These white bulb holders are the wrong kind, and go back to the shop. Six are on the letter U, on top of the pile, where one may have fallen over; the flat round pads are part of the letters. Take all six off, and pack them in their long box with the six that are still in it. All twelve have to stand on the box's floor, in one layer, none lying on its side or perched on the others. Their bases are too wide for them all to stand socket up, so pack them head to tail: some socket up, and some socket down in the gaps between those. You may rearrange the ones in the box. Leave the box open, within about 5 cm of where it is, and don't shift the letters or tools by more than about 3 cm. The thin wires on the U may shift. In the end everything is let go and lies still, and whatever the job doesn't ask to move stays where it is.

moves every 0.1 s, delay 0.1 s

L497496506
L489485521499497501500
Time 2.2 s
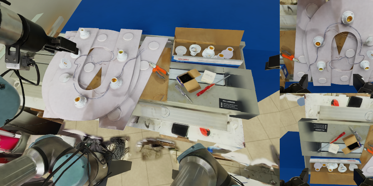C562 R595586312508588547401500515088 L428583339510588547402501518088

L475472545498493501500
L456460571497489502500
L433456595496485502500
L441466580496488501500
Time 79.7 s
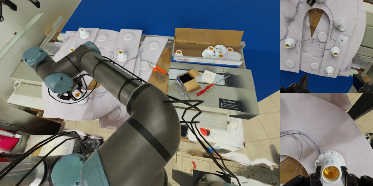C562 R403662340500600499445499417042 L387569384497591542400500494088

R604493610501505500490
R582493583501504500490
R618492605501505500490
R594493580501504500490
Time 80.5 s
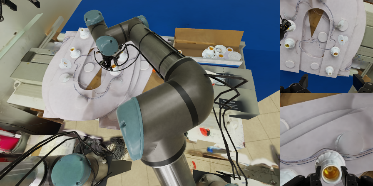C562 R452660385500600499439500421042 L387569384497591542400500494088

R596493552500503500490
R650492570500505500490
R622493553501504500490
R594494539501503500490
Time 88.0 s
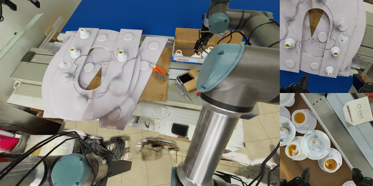C562 R581666411500600500428500430086 L387569384497591542400500494088

R500496501
R500497501
hold
hold
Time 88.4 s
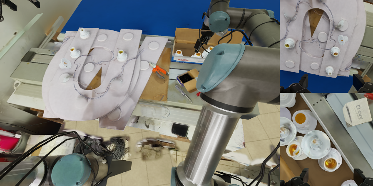C562 R581665412500600499428500430088 L387569384497591542400500494088

hold
R493499503
R472498511501502500500
R439496522501504500500
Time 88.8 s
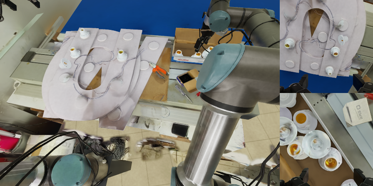C562 R580664412500600500428500430088 L387569384497591542400500494088

R399495531502507500500
R359495537502509501500
R379497529502508501500
R352496526502509501500
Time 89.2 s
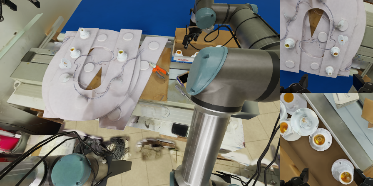C562 R556662420500600502424501434088 L387569384497591542400500494088

R389498516502507501500
R359497511502508501500
R392499506501506501500
R361498499502508502500
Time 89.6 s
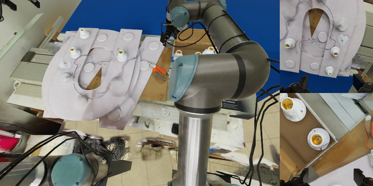C562 R526660424499600504420502439088 L387569384497591542400500494088

R392499496501506501500
R365498488502508502500
R396500488501506502500
R376500479501507502500
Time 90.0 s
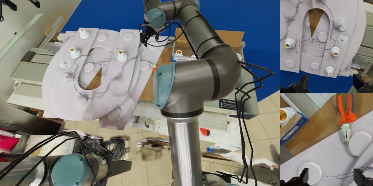C562 R497659423498600506417502444088 L387569384497591542400500494088

R369500472501508503500
R395501475501506502500
R400501473500506502500
R424502477500504502500
